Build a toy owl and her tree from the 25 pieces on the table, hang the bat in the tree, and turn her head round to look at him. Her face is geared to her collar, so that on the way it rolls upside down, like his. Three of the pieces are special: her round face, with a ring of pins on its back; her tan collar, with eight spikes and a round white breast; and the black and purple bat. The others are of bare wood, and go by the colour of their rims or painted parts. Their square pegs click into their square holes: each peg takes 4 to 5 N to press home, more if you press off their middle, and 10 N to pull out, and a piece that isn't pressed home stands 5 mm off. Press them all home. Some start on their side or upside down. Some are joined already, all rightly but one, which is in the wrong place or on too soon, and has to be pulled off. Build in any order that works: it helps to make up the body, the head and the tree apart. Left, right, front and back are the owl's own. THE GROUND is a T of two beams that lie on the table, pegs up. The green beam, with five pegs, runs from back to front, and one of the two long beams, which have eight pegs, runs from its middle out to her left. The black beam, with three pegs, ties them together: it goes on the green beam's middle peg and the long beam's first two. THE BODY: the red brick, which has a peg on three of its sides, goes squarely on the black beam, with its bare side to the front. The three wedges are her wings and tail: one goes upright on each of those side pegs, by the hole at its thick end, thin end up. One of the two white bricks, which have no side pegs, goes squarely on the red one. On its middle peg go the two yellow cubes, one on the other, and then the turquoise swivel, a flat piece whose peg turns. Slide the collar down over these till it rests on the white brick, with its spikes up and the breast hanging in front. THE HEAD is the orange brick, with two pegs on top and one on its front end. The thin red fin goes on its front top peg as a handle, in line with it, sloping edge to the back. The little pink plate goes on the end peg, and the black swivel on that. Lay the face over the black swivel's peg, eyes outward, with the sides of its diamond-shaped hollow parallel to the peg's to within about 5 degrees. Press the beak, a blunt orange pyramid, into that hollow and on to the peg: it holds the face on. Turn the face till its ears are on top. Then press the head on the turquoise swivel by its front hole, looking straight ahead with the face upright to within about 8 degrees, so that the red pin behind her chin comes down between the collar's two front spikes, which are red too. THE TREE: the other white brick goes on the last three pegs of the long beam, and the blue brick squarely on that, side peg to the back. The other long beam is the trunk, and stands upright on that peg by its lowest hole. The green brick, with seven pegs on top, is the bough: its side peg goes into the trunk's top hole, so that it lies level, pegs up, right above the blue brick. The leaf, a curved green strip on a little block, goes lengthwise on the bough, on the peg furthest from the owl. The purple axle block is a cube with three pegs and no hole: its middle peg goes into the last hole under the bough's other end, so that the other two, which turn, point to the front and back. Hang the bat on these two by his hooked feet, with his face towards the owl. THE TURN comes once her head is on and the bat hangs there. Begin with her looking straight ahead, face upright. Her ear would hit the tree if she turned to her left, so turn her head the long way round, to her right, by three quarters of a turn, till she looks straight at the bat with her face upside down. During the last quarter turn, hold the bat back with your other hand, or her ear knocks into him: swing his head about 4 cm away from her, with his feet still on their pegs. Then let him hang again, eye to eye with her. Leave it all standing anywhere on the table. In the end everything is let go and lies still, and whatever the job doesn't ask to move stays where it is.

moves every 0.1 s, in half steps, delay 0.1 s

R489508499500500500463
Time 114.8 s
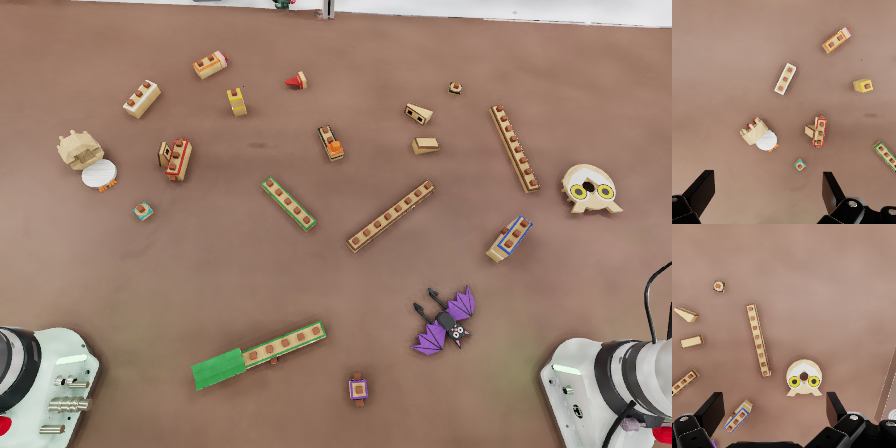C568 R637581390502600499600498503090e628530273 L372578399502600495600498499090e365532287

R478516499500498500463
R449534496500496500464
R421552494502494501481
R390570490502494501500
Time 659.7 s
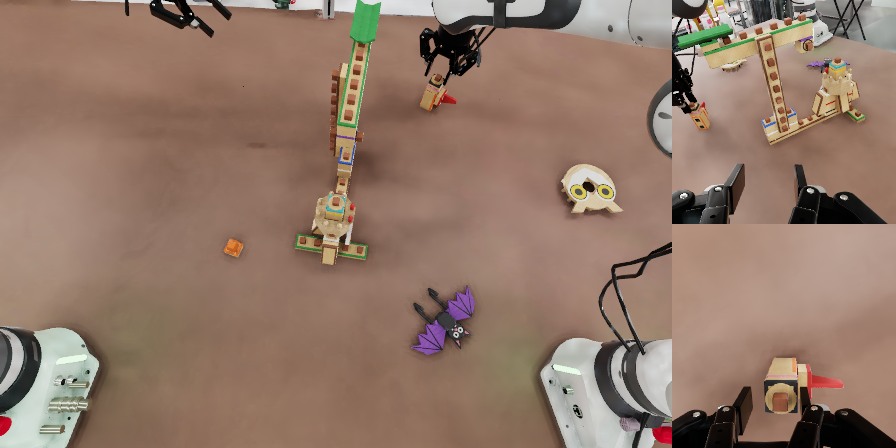C568 R564672421498600500585501447046e602564314 L446628407574553459443517419046e355565325

R551444458497484496500
R587456428497474496500
R613466405497468496500
R633472386497462496500
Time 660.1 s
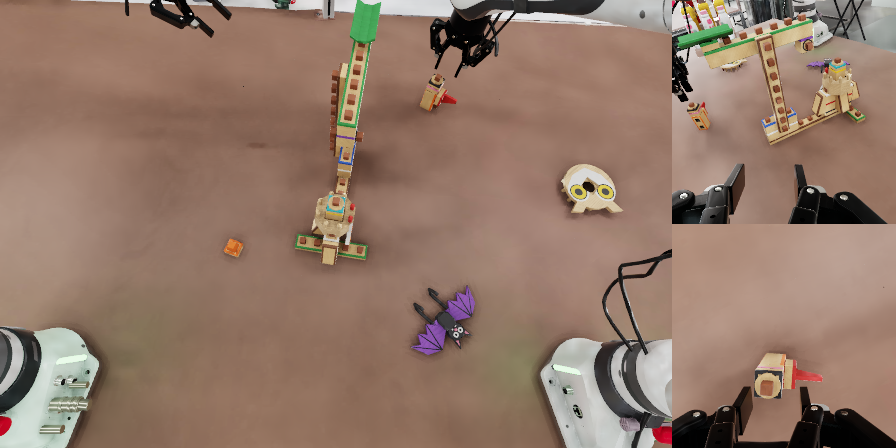C568 R569665418498600500589501455046e606557310 L446628407574553459443517419046e355565325

R641474374499458497500
R645476367501456498500
R643476366502456496500
R641476365502456496500
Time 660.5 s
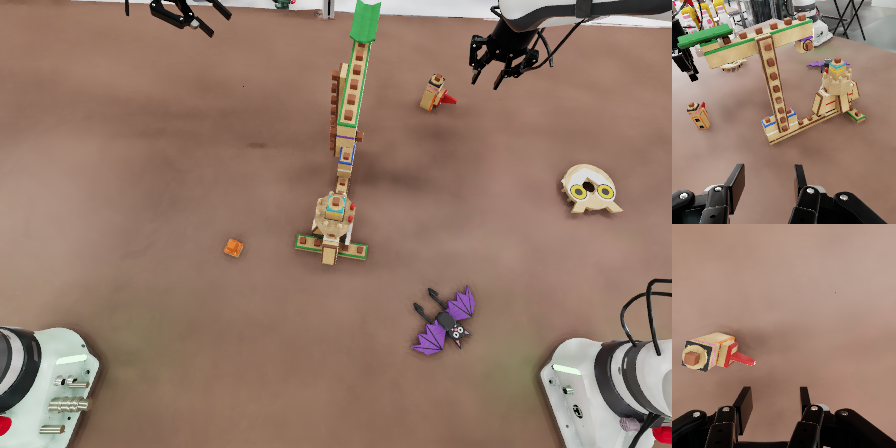C568 R589661404498600498597501475046e614544299 L446628407574553459443517419046e355565325

R637476368502456496500
R637484372504454497500
R638492375504454497500
R639508378504456495500
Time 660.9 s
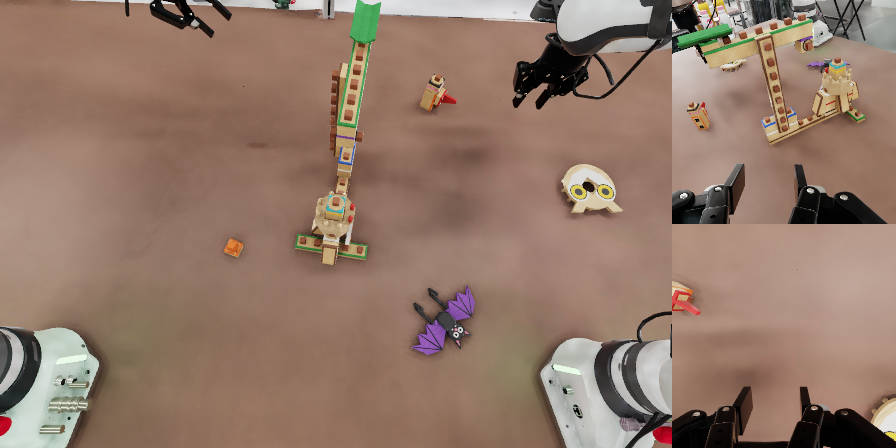C568 R609659388498600498600502498046e622534285 L446628407574553459443517419046e355565325

R639520380504456495500
R635530382504456495500
R634534384503454495500
R634536384503454495500
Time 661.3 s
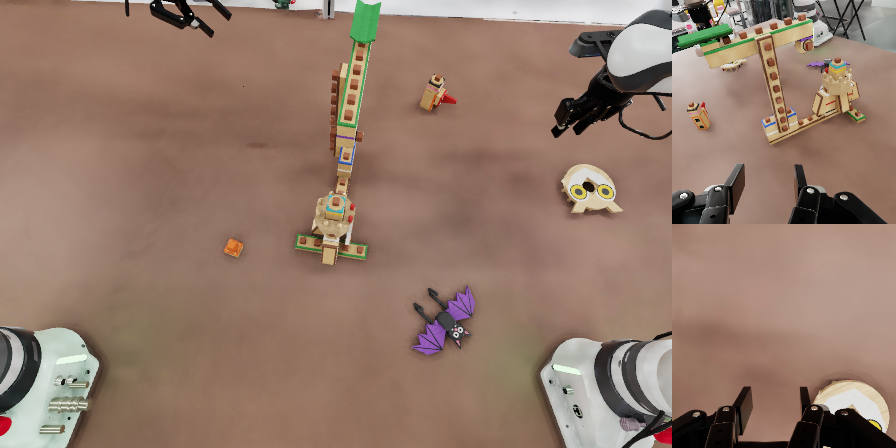C568 R629663372498600499598502520046e627530273 L446628407574553459443517419046e355565325

R633534386502454496500
R630534389504454497500
R629534391504454497500
R616534400504458497500
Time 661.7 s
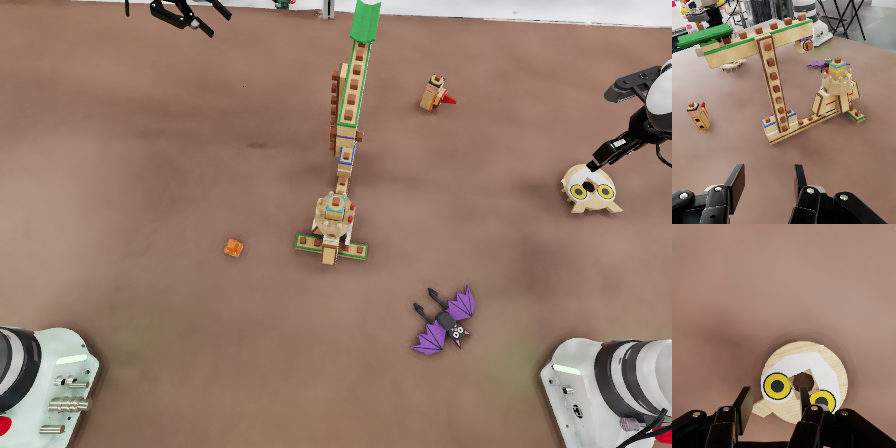C568 R649670357498600499591502542046e631528267 L446628407574553459443517419046e355565325

R600536410502464496500
R571536434502472496500
R546536453502480496500
R525530474502486496500
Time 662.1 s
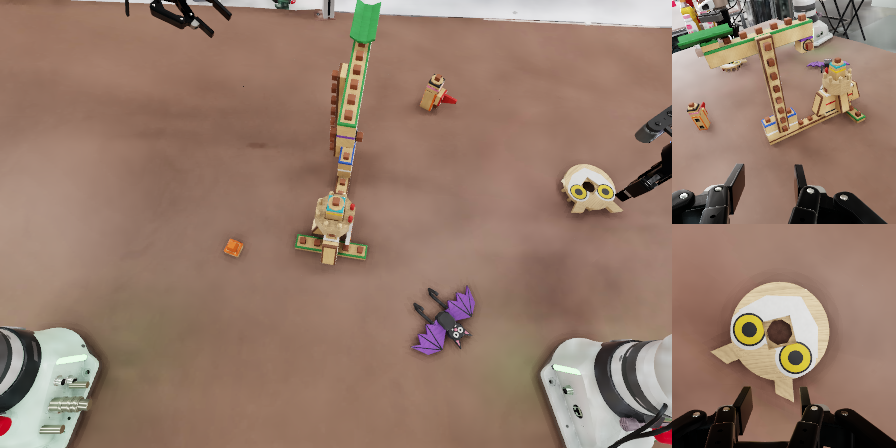C568 R664676344498600499582502557046e634528264 L446628407574553459443517419046e355565325

R513528486500492496500
R508522493
R508518497
R507514499
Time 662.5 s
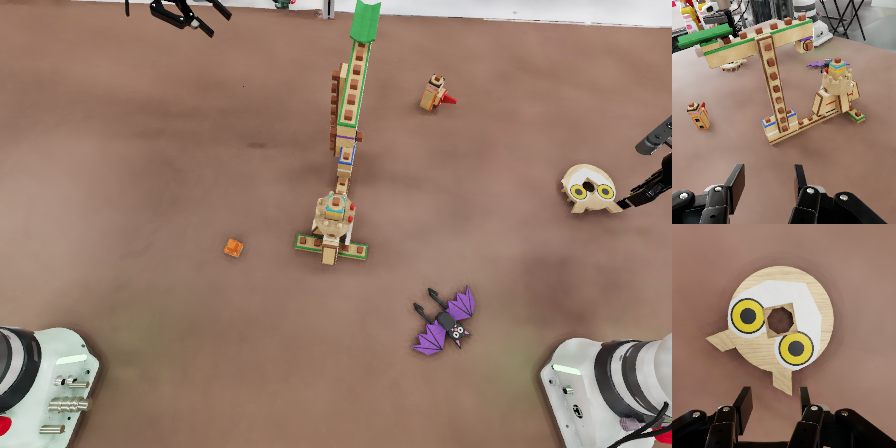C568 R665679342499600500580501560046e634528265 L446628407574553459443517419046e355565325

R507510499
R505508498
R505506498
R504506500
R505506498
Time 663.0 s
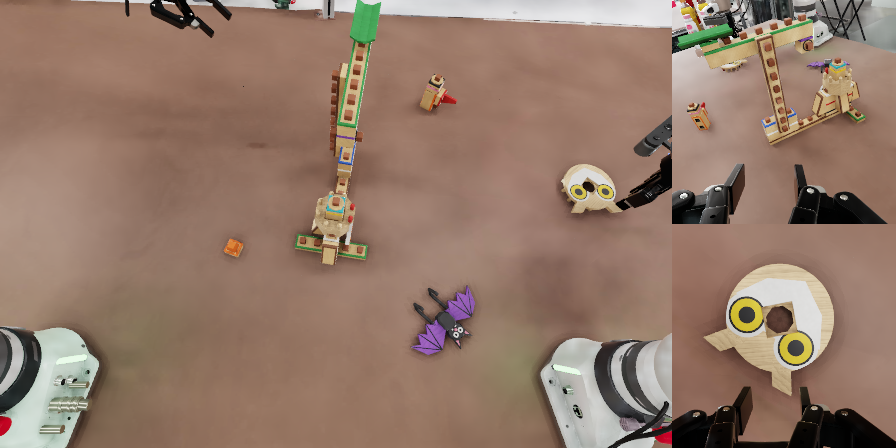C568 R665679342499600500580501560046e635529266 L446628407575552459444517419046e355565325

R505504498
R503502499
hold
hold
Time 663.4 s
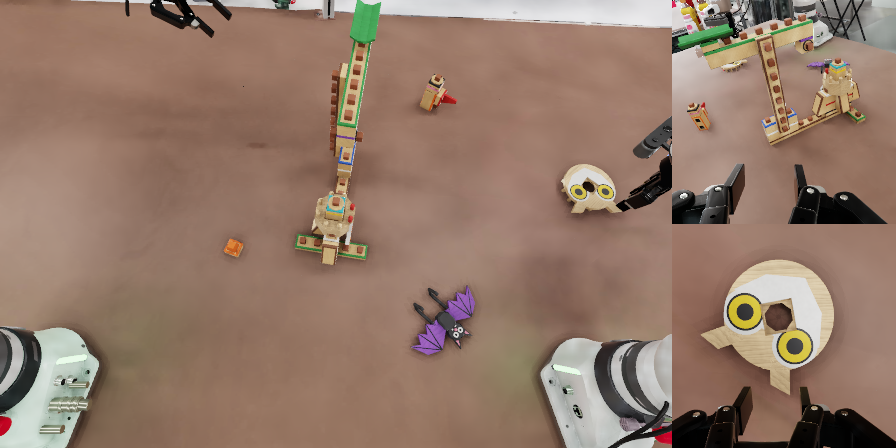C568 R666680342500600500579500561046e635529267 L446628407575552459444517419046e355565325

hold
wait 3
R502512501
R504526502
R503542499
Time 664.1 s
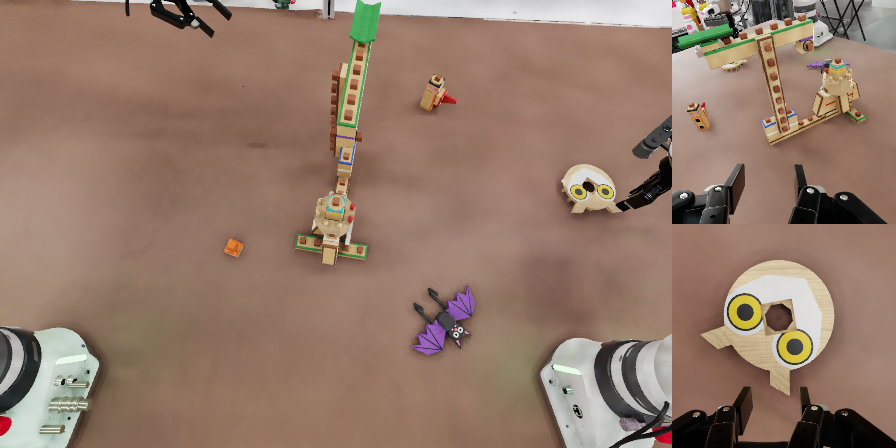C568 R666680342500600500579500561046e635529268 L446628407575552459444517419046e355565325

R501554498
R496558498
R496556498
R496546500
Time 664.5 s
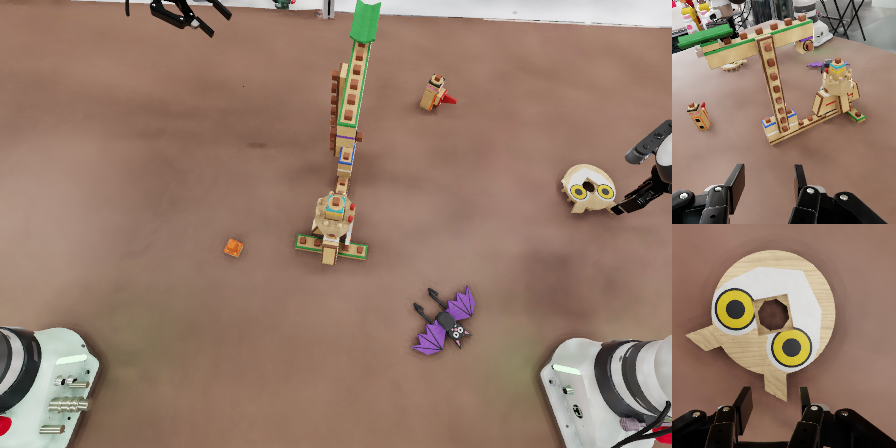C568 R667686341502600500580499560046e635530274 L446628407575552459444517419046e355565325

R494538504
R495526506
R494516508
R497510507
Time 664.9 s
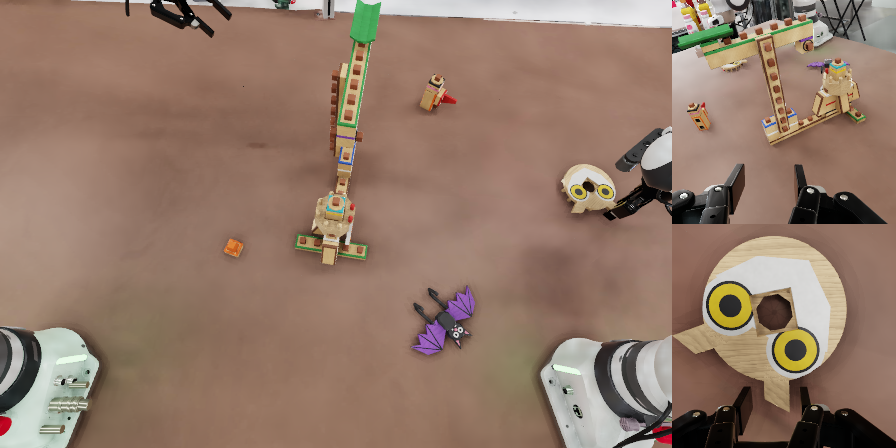C568 R667692341502600499580499561046e635532280 L446628407575552459444517419046e355565325

R497506507
R497504505
R497504505
R497504505
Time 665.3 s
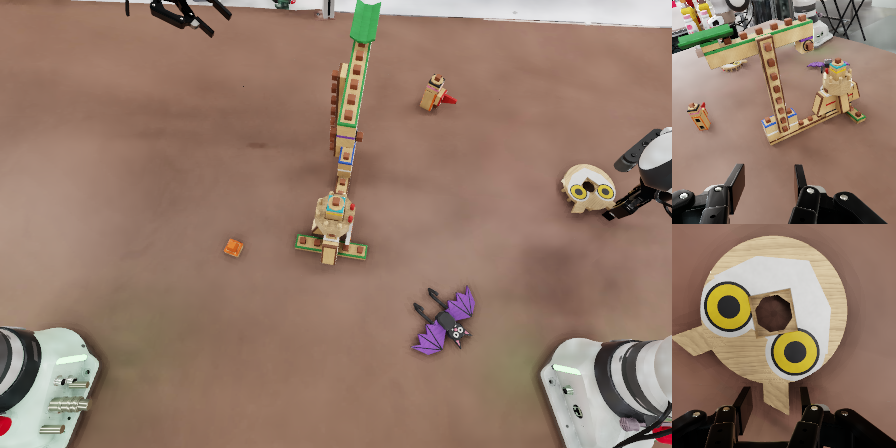C568 R667692341502600499580499561046e635533281 L446628407575552459444517419046e355565325

R497504505
R501504503
hold
hold
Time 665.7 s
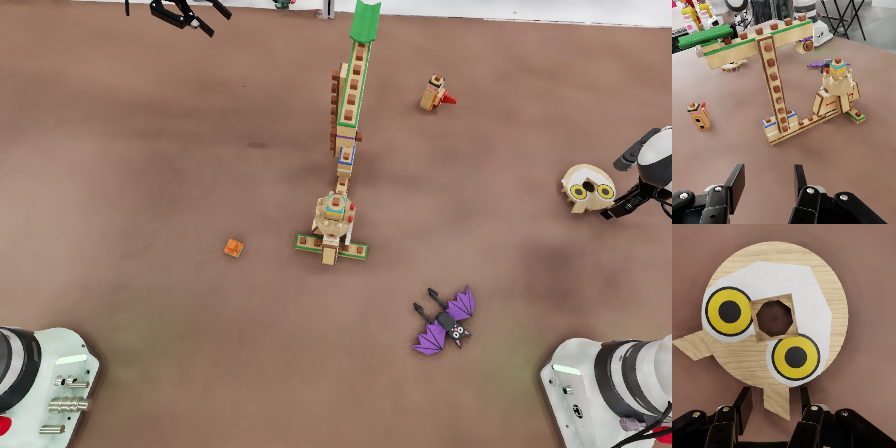C568 R666692342500600500579500561046e635533281 L446628407575552459444517419046e355565325

hold
R500498500502500501460
R498498499502500501460
R498498499500500500460
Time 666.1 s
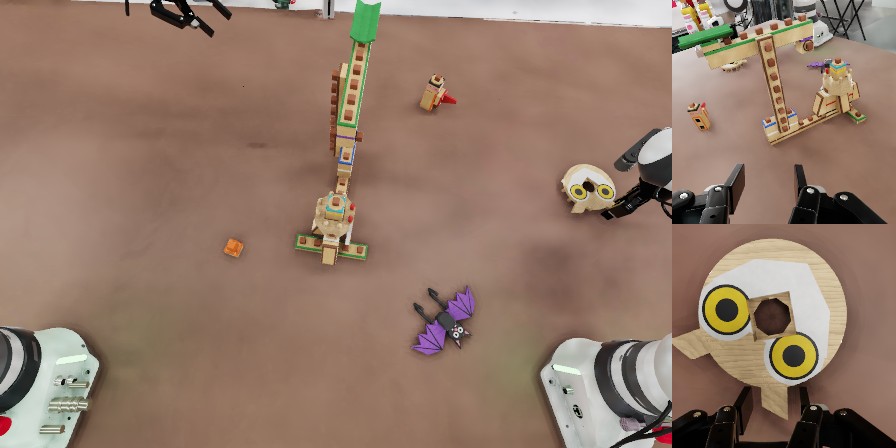C568 R666693342500600500579500561036e635533282 L446628407575552459444517419046e355565325

R498498499500500500472
R498498499500500500477
R498498499500500500477
R498498499500500500477
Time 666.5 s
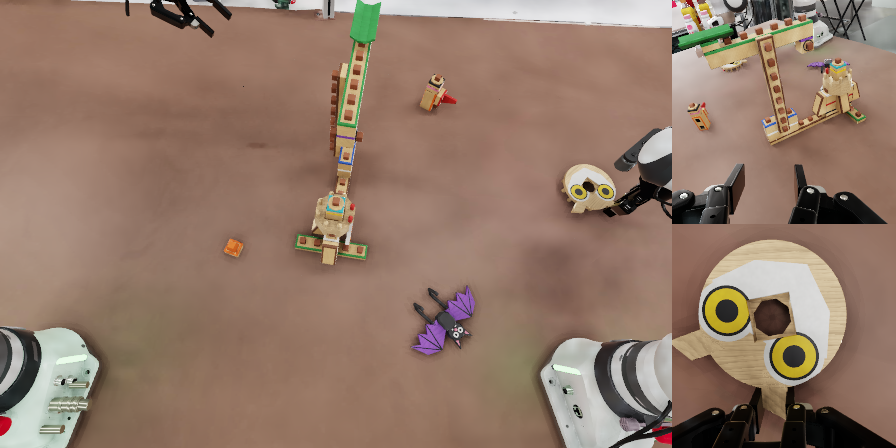C568 R666693342500600500579500561022e635533281 L446628407575552459444517419046e355565325

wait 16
R499494497
R499490497
R499476497
R499466497
R496452500500500500490
R492442503500498500490
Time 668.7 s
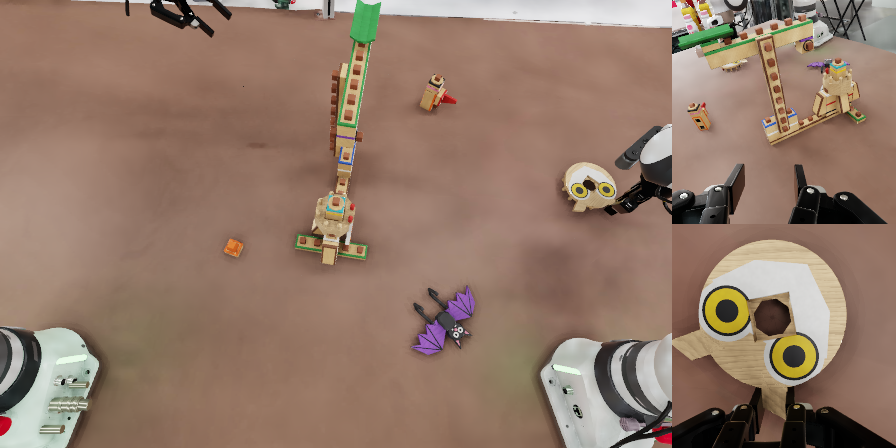C568 R666691343501600500578500562022e635532279 L446628407575552459444517419046e355565325

R474436519500488500490
R457432535499480502490
R432432561499466502490
R416432584499454502490
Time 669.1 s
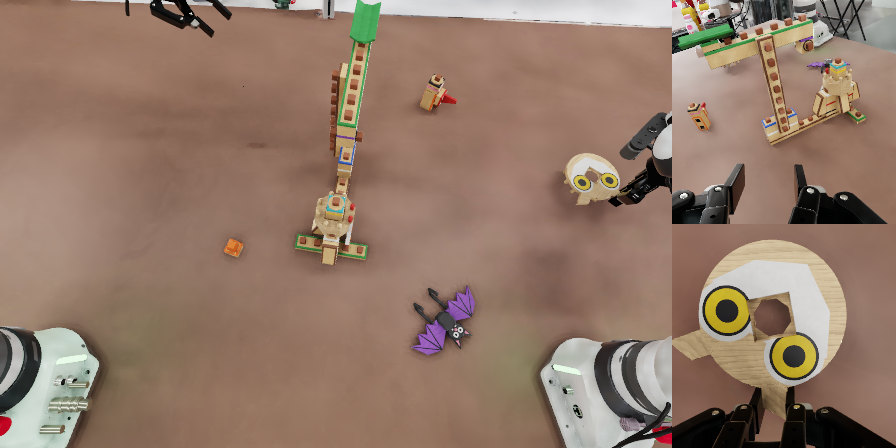C568 R662682346501600500574500568022e634530272 L446628407575552459444517419046e355565325

R402434604500444500490
R401438612498438499490
R401442617498436499490
R403444618496434498490
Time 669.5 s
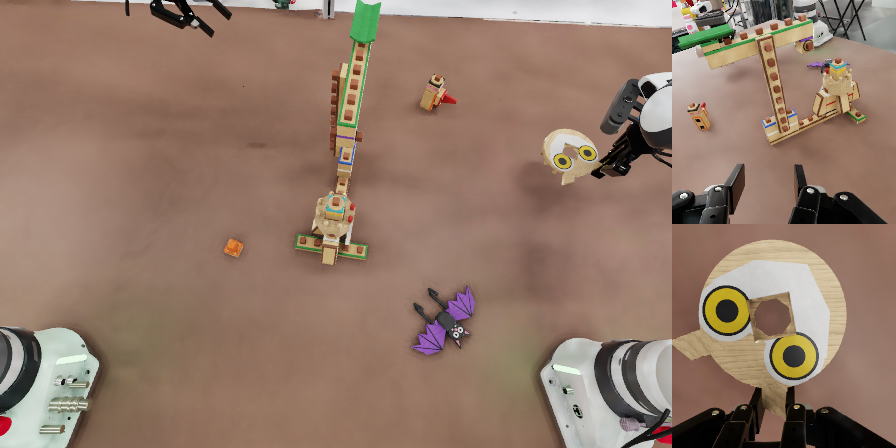C568 R646672359500600501554499584022e631529269 L446628407575552459444517419046e355565325

R406448619496434498490
R404454623496434500490
R405466627494434499490
R401476630494434499490
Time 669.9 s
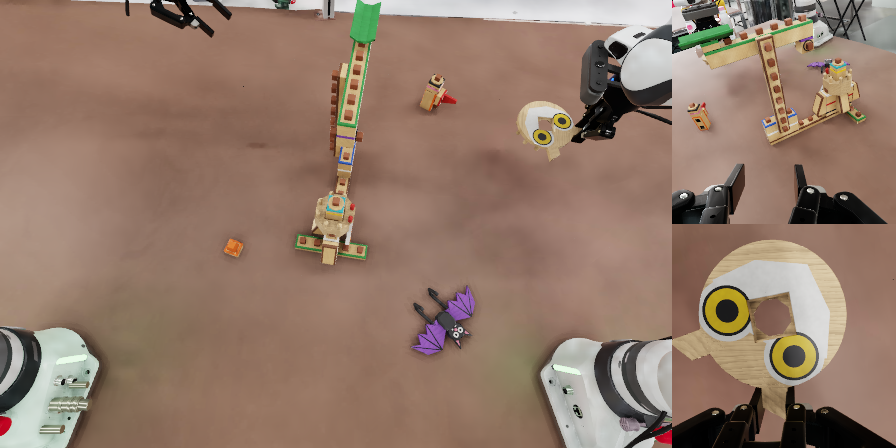C568 R631661374500600502523498597022e627530272 L446628407575552459444517419046e355565325

R397492635494436499490
R391504637494436499490
R390516640494434499490
R389524642494434499490
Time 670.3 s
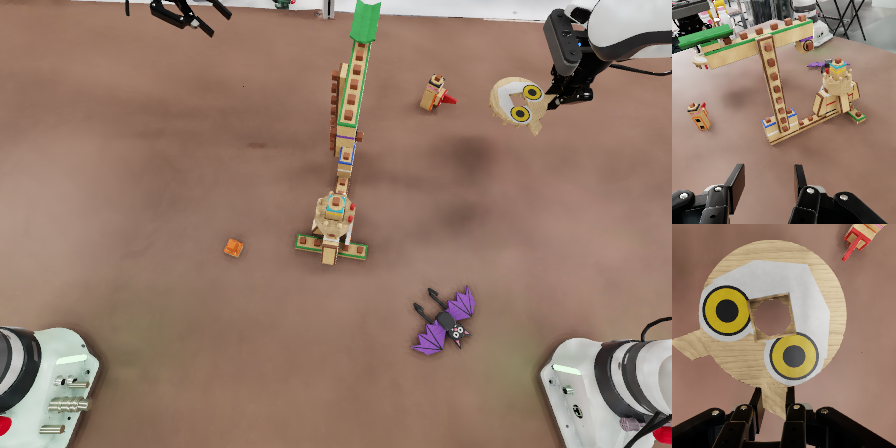C568 R615655390501600502491498600022e623533282 L446628407575552459444517419046e355565325

R388528644494434499490
R387530646494434499490
R387530646494434499490
R386530648494434499490
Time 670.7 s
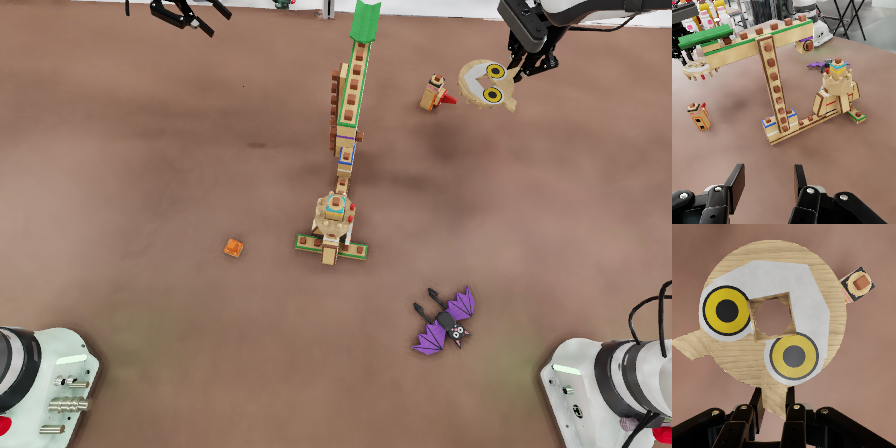C568 R597655408501600502460498592022e619542296 L446628407575552459444517419046e355565325

R395538638496438500490
R403546631496444500490
R426562606496456500490
R445574584496466500490
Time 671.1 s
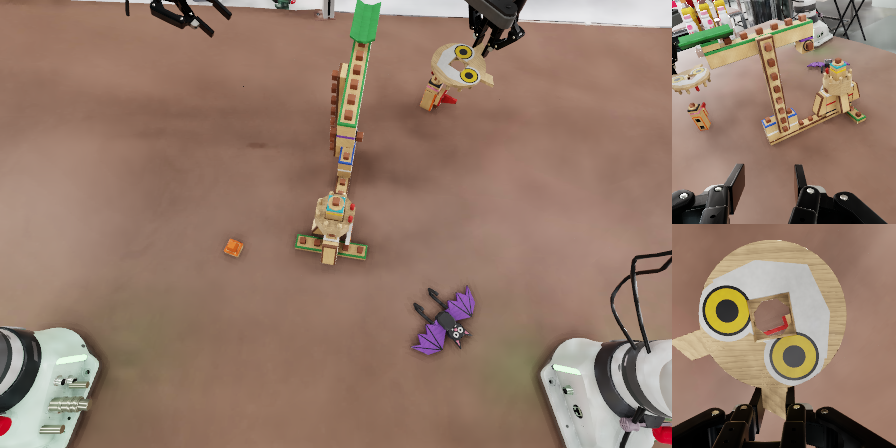C568 R582655424501600502435499576022e614555310 L446628407575552459444517419046e355565325

R468582558496478500490
R484582539495486502490
R493568523496492503490
R497554516496494503490
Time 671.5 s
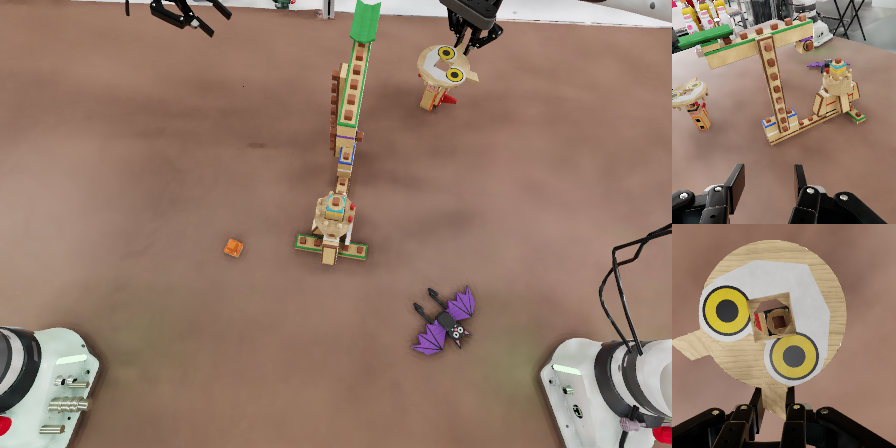C568 R576664431501600501428500569022e611566318 L446628407575552459444517419046e355565325

R498540514497494501490
R498532514
R498530514
R497530512
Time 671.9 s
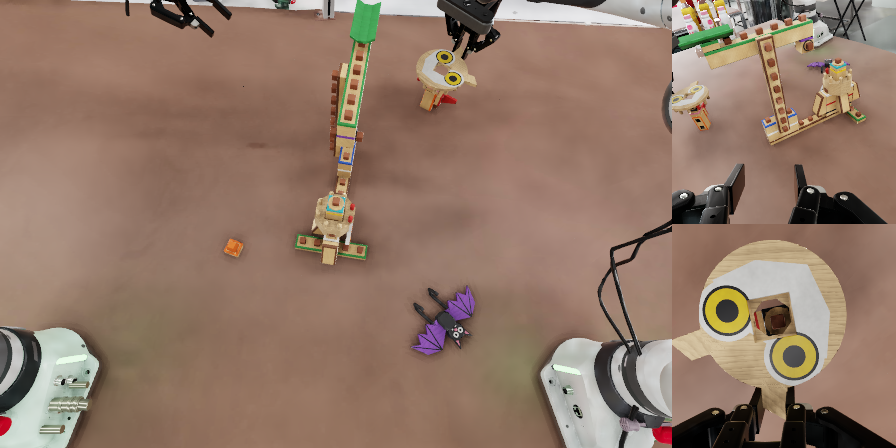C568 R577666431501600500427501569022e610568319 L446628407575552459444517419046e355565325

R497530512
R497530512
R497528512
R498520508
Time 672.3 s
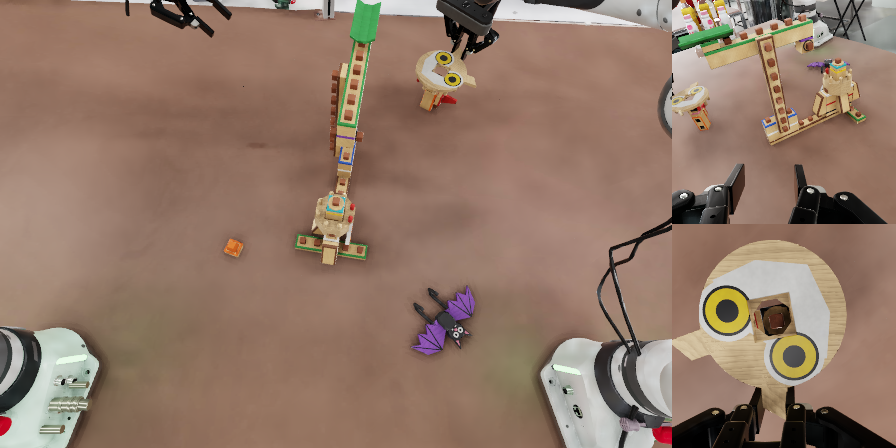C568 R576668432501600500426501568022e610569320 L446628407575552459444517419046e355565325

R499510506
hold
R503492499
R503490495
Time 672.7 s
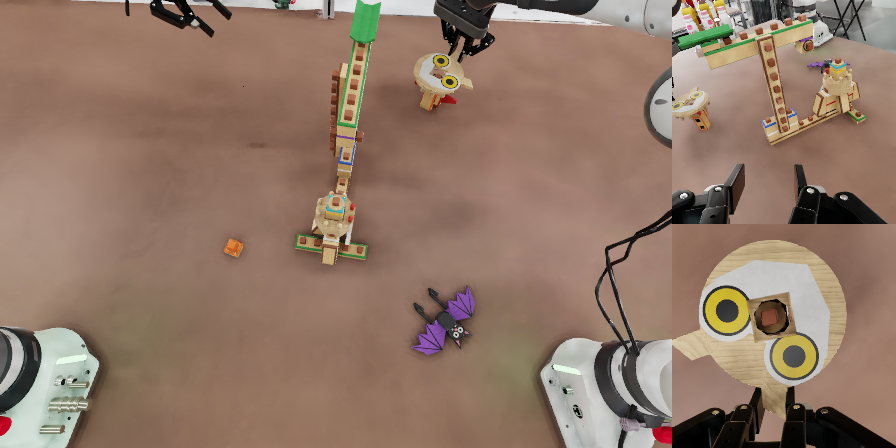C568 R576671434501600500426501567022e610572322 L446628407575552459444517419046e355565325

R503494493
R502496492
R502498492
R502496492
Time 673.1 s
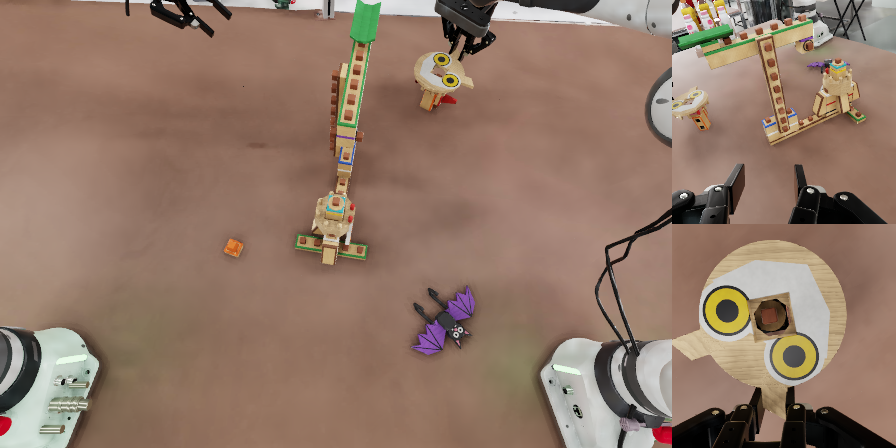C568 R576670434500600500426501567022e610572322 L446628407575552459444517419046e355565325

R501496494
R503496495
R503498495
R503500495
R501502494
R502502496
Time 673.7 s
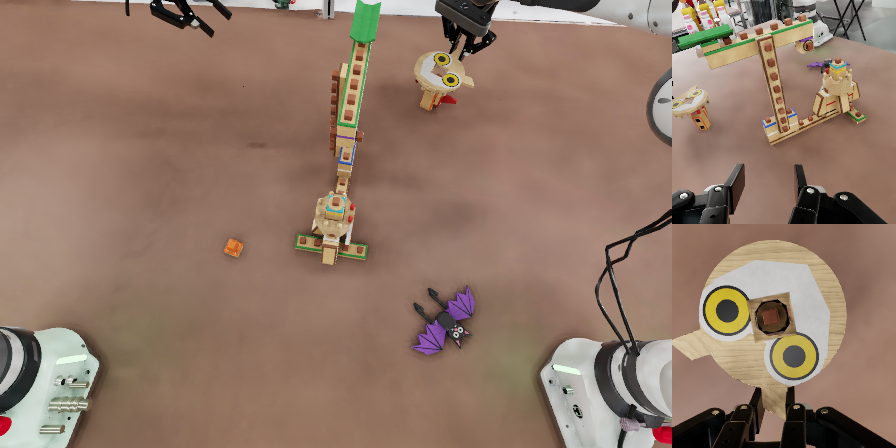C568 R576670433501600499426501567022e610572322 L446628407575552459444517419046e355565325

hold
hold
hold
hold
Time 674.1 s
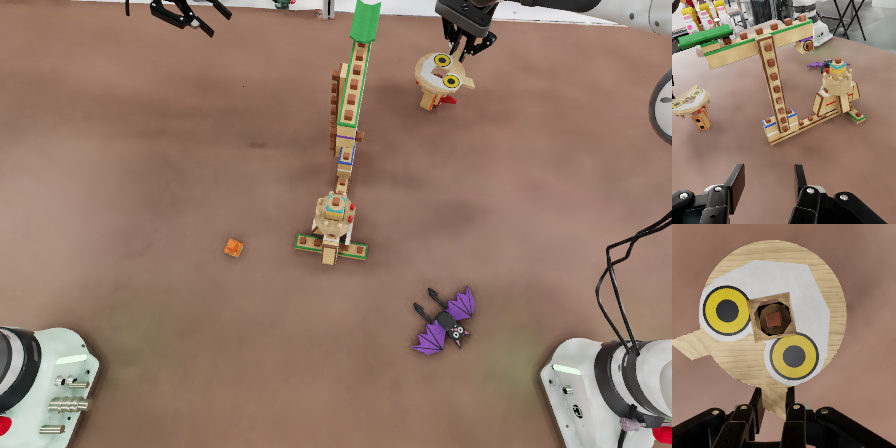C568 R576670433501600499426501567022e610571321 L446628407575552459444517419046e355565325

hold
R501506503
R501512503501502503490
R501518503
R501522503
R498520504
R497516505
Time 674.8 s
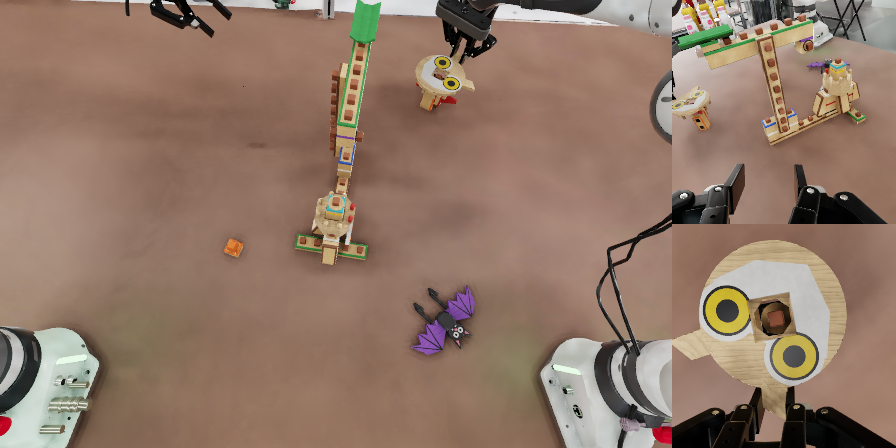C568 R577672432501600499426501567022e611571321 L446628407575552459444517419046e355565325

R495512506
R495510506
R495508506
R495508506
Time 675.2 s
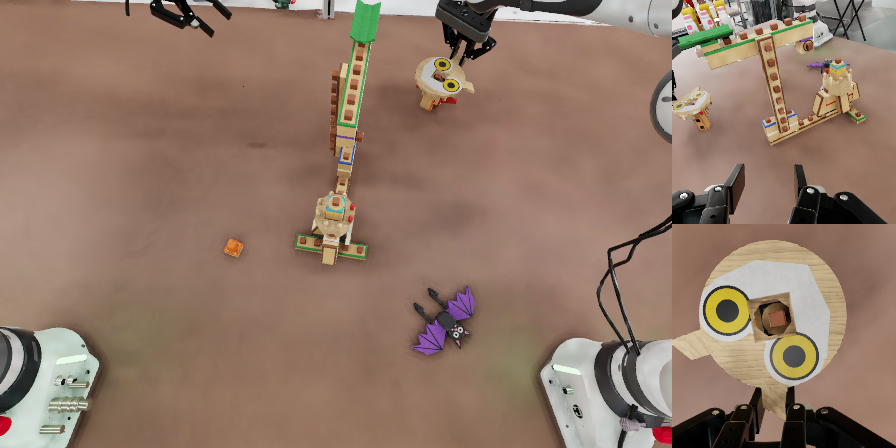C568 R577672432501600499426501567022e611571322 L446628407575552459444517419046e355565325

R495508506
R495506506
R496506505
R496504505
